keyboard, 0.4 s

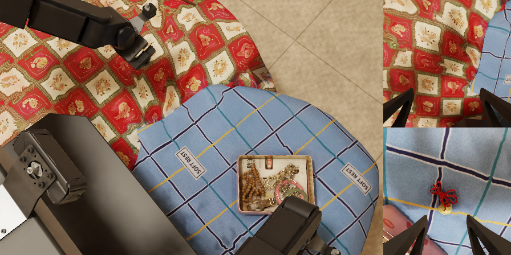R 257 1231 112, 5 99 -13, -57 -8 -82, 54. L -148 1077 568, 14 98 14, 73 -1 -69, 89. Camera 1285, 0 95 32, 100 0 0

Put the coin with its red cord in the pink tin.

R> d1 f18 w3
